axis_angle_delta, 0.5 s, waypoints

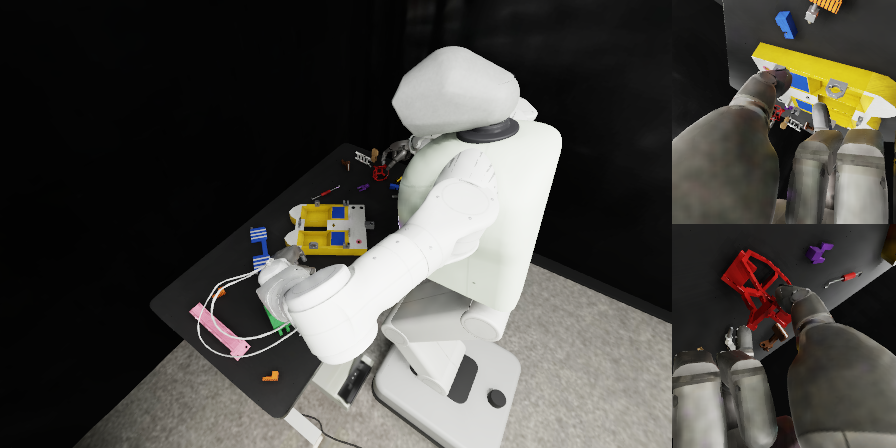R 401 -459 62, 25 46 -85, -67 72 19, 40, tips -49 -72 199, -47 -123 200, -24 -79 96, -4 -83 91, 16 -88 80. L 344 247 150, -17 -47 -87, 94 -34 1, 33, tips -45 73 198, -44 114 197, -25 76 100, -5 79 94, 14 83 85. Camera -22 656 935, 36 -57 -74, -84 -54 0

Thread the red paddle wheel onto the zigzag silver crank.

right position: 0.1 0.2 -0.3; rotation: -0.06 -0.91 0.42 0.1; gripper: 3.8; ring: 0.0 0.0 0.0; little: 0.0 0.0 0.0
left position: 0.0 0.0 0.0; rotation: -0.13 0.02 -0.99 0.1; gripper: 3.5; index: 0.0 -0.1 0.0
